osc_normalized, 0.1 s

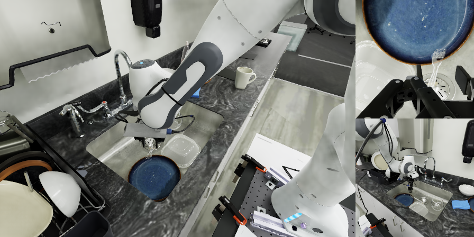R 542 132 -9, -1 0 -100, 84 55 -1, 50. Camera 203 456 543, 42 -63 -66, -81 -59 5

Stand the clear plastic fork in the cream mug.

[-0.001, 0.002, -0.008, 0.000, 0.000, 0.000, -0.14]
